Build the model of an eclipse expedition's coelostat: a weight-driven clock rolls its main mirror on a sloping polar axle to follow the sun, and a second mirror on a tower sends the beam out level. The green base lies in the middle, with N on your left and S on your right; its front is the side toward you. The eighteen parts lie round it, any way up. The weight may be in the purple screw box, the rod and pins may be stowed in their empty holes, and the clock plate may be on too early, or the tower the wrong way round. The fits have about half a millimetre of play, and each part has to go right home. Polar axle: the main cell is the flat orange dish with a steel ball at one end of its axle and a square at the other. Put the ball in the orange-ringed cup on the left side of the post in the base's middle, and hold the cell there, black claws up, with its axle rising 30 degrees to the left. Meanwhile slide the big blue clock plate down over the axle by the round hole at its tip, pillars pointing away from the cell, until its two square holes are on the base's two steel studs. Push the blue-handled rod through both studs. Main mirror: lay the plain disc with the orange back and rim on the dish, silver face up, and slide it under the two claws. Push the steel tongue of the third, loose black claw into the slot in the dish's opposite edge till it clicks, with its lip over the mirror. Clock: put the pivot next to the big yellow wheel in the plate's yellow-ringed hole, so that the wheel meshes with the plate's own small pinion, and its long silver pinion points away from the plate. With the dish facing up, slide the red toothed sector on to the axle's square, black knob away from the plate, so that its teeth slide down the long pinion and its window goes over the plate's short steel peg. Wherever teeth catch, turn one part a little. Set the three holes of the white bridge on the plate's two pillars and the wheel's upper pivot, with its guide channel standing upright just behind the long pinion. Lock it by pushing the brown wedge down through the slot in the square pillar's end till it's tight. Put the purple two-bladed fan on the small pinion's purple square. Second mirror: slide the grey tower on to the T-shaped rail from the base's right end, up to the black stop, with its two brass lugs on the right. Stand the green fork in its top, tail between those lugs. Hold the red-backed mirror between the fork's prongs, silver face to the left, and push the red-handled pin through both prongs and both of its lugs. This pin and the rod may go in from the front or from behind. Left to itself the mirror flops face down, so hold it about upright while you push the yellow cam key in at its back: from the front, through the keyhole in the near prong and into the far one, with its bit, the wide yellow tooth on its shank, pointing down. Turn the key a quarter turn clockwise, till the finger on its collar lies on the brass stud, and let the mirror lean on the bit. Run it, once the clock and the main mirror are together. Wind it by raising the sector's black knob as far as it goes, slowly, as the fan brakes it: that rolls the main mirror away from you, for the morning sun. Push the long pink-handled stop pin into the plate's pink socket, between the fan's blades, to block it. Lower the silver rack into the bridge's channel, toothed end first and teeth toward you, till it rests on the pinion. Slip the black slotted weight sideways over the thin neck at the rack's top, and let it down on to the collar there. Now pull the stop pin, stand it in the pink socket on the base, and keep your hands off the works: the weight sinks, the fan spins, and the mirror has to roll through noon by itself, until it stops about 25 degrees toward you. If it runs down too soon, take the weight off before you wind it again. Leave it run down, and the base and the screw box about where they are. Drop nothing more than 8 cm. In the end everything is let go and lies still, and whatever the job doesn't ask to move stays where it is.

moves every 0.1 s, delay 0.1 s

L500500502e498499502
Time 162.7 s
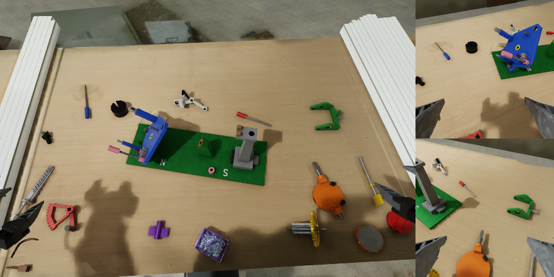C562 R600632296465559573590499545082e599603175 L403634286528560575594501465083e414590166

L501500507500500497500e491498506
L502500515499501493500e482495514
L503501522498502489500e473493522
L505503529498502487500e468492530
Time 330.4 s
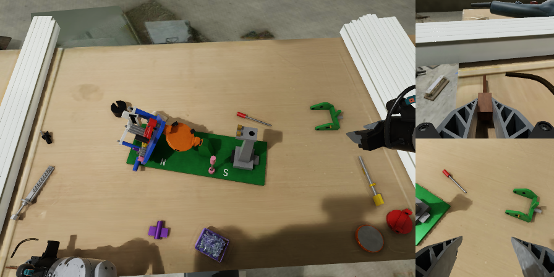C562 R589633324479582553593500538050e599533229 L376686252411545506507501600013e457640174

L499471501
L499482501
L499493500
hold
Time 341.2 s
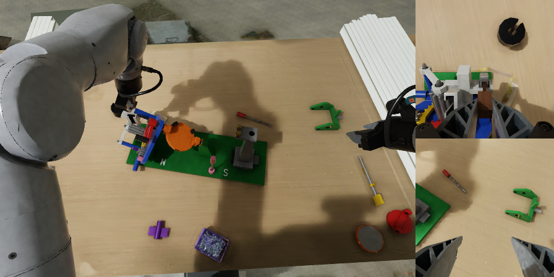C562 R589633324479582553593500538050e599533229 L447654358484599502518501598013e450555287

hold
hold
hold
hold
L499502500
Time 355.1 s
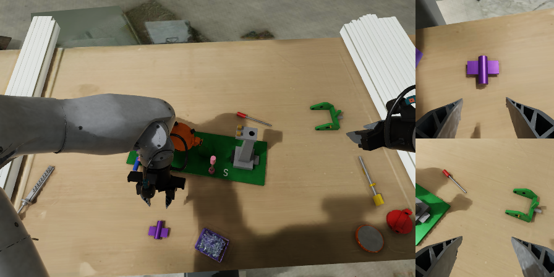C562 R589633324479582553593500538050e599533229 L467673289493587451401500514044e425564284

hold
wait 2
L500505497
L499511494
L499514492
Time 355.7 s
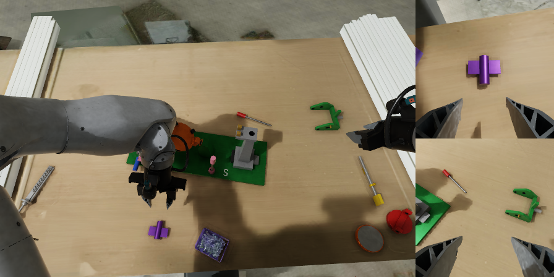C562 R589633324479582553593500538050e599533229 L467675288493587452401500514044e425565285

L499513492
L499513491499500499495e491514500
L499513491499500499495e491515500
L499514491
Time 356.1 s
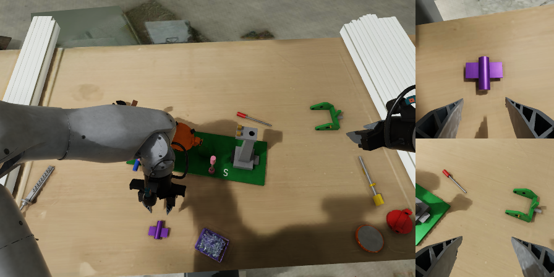C562 R589633324479582553593500538050e599533229 L466680285493587451401500514042e424569285

L499512493
L499512492
L499512492
L499509493
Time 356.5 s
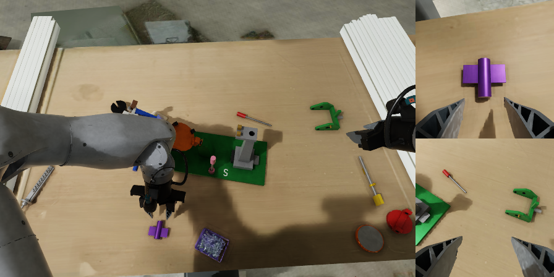C562 R589633324479582553593500538050e599533229 L466685283494587451401501514040e422573286

L499509494
L499511494
L499508494
L499504496500499500460
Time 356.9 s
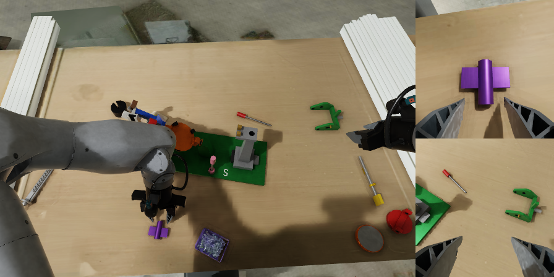C562 R589633324479582553593500538050e599533229 L466688281494587451401501514040e422576286

L499501499500499500460
L498501499500500500474
L498501499500500500485
L499501499500500500485
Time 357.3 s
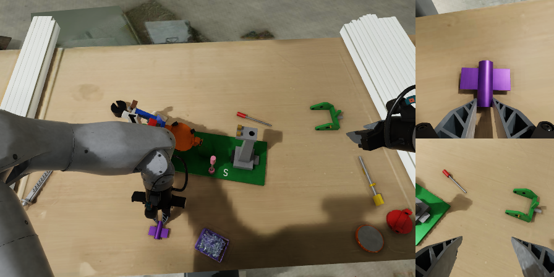C562 R589633324479582553593500538050e599533229 L466689280495587451401501513015e421576286

L499501499500500501485
L499489499
L499478499
L499472502
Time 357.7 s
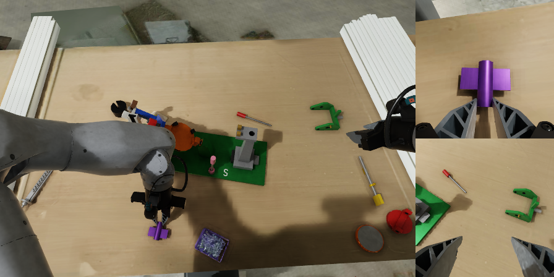C562 R589633324479582553593500538050e599533229 L466686280494587451401501513015e421575285

L499472501
L498483501
L498495501e495499497
Le496504499
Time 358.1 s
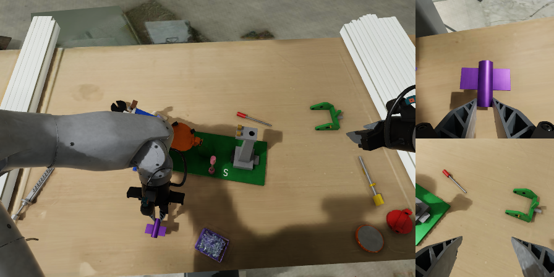C562 R589633324479582553593500538050e599533229 L466678280494587452401500513015e420568283

hold
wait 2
L499499500500499500490e499498499
L497497501501494500490e499490496
L494494504503488500490e499479491
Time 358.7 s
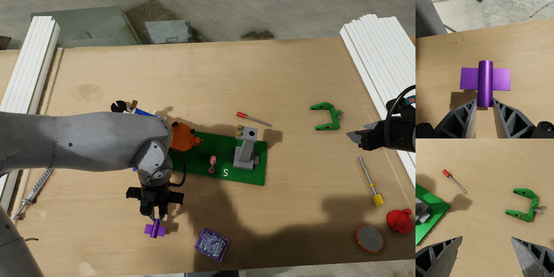C562 R589633324479582553593500538050e599533229 L466677280495587451401501511015e419568282

L489491508506482501490e499469486
L485489514509477501490e499462480
L481486521512473501490e499458473
L477482530516470500490e499456466
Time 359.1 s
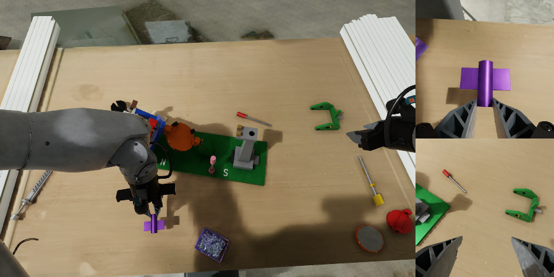C562 R589633324479582553593500538050e599533229 L463674284509591460402502483015e419556276

L473477538520468498490e499456460
L467472544523466497490e499459454
L461466547525466496490e499464451
L457461547526468496490e499469449
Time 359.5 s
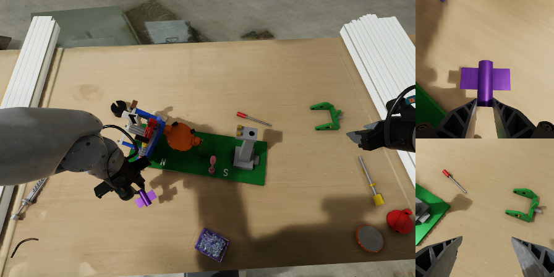C562 R589633324479582553593500538050e599533229 L453665301524597497420518442015e418540260

L454457543526470496490e500476450
L456457535525474496490e500482454
L461461526521479497490e500487460
L469469516516484498490e500492470
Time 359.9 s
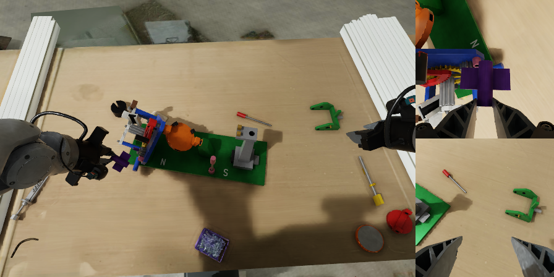C562 R589633324479582553593500538050e599533229 L436649318523588540449547427015e418531243

L480481509510491499490e500496481
L491492502503496500490e500498492
L498498500
hold
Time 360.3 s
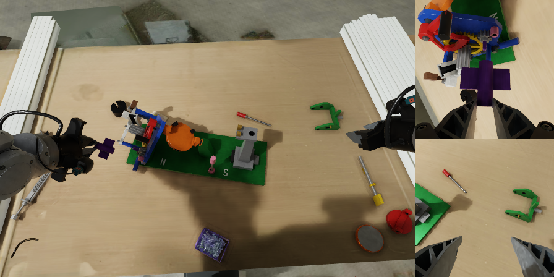C562 R589633324479582553593500538050e599533229 L430642321519583553459555428015e417529235

hold
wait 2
L502505503500501500490e493505504
L508519511499503500490e479518516
L512534520499503500490e465535527
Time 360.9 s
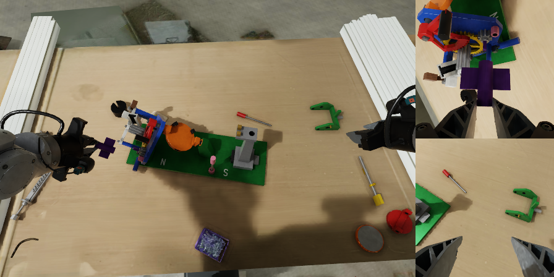C562 R589633324479582553593500538050e599533229 L430644322519583552458555428015e415532237

L513540524e460546529
L508536522501498497490e464547522
L503524515501497497490e476534512
L501512505e489516504
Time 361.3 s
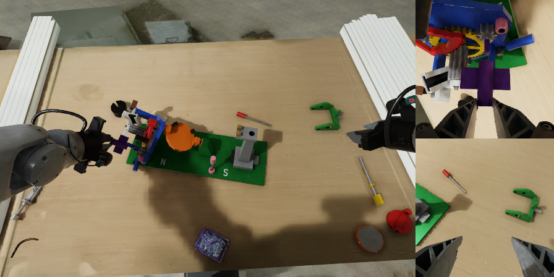C562 R589633324479582553593500538050e599533229 L433657331519583553458556428015e403546246

L500503502
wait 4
L502501499e501500501
L506503498501499502490e501500504
L507504498e502500505
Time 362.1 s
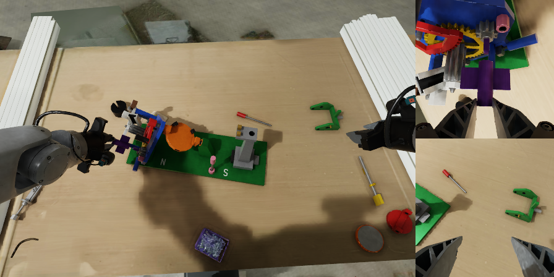C562 R589633324479582553593500538050e599533229 L433659332519582554459556428015e400549247

L506503498e501500503
hold
hold
hold
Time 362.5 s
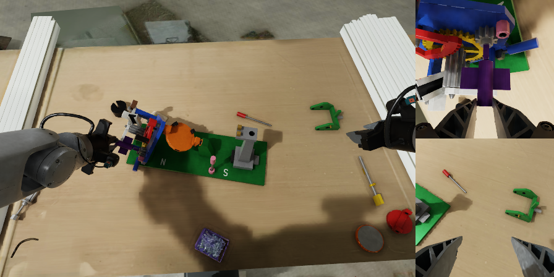C562 R589633324479582553593500538050e599533229 L435660331518582554458556428015e401550248

hold
L501500499
L503501499
L504502499
L503501499
L503501499
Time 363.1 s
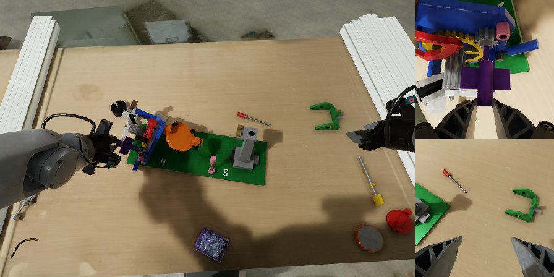C562 R589633324479582553593500538050e599533229 L436660331517582554458556428015e401550248

L503501500
L504502499
L504502499
L500500500
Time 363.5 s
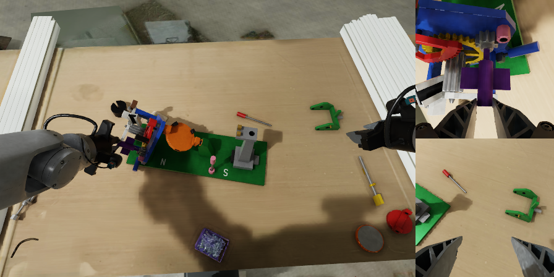C562 R589633324479582553593500538050e599533229 L437660331517582554458556428015e401550249

L500500500
hold
hold
hold
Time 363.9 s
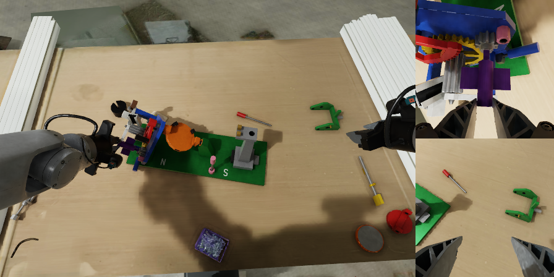C562 R589633324479582553593500538050e599533229 L437661331517582554458556428015e401550249

L498499500501499501490
L497498500501498502490
L498498499
hold
hold
